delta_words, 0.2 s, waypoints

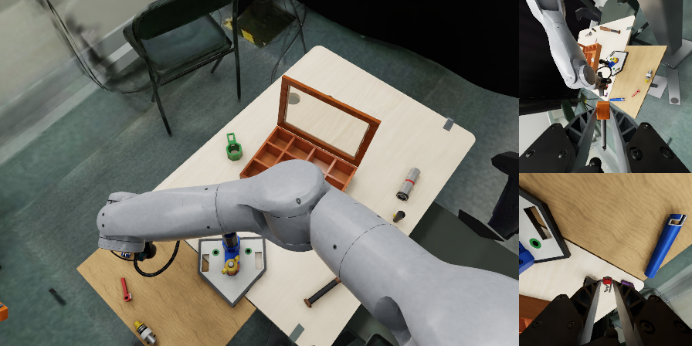R -224 835 306, 3 94 34, -99 -2 14, 16. L -377 539 67, 47 67 57, -20 71 -67, 18. Camera 902, 0 88 47, 100 0 0

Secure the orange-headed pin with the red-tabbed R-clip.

R right 21 up 5 away 15 tipnear 4 cw 3 tipleft 1 close 16 L right 0 close 18
